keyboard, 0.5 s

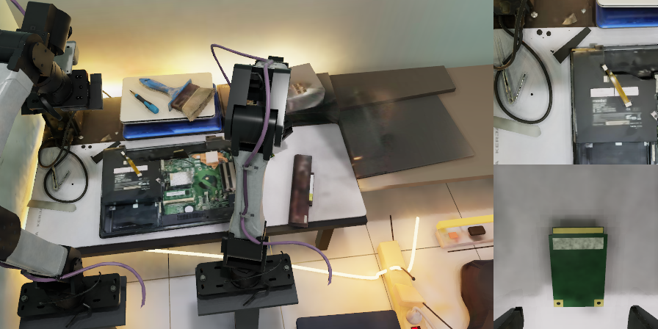R 55 913 716, 0 100 0, 83 -1 55, 50. L -332 655 616, -6 89 44, 99 1 11, 90. Camera 952, 0 81 59, 100 0 0

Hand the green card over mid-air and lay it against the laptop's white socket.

R> d1 f11
